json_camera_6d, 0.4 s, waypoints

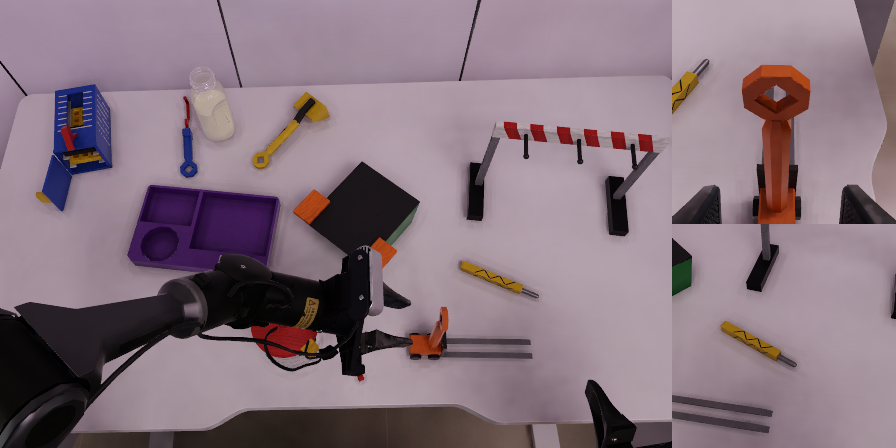R 306 159 571, -12 -55 83, 99 -13 5, 100. L 80 123 732, 85 24 47, -1 90 -44, 43. Camera 850, -3 -44 -90
{"right": {"position": [0.306, 0.159, 0.571], "rotation": [-0.075, -0.824, -0.562, 0.990, -0.127, 0.054], "gripper": 0.100}, "left": {"position": [0.080, 0.123, 0.732], "rotation": [0.526, -0.370, -0.766, -0.008, 0.898, -0.439], "gripper": 0.043}}

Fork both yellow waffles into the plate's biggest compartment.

{"right": {"position": [0.306, 0.159, 0.571], "rotation": [-0.075, -0.824, -0.561, 0.991, -0.126, 0.054], "gripper": 0.100}, "left": {"position": [0.131, 0.133, 0.756], "rotation": [0.523, -0.362, -0.772, -0.021, 0.900, -0.436], "gripper": 0.044}}
